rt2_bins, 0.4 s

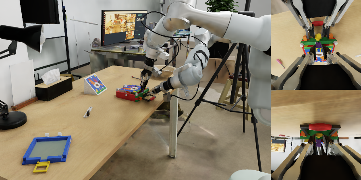R 577 -4 26, 85 -11 -51, 13 99 -1, 27. L 596 -8 62, 26 -3 -97, 11 99 0, 17. Camera 121 1120 484, 40 -86 -33, -91 -42 0

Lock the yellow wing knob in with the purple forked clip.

0 128 128 128 128 128 128 212 129 129 124 128 128 128 245
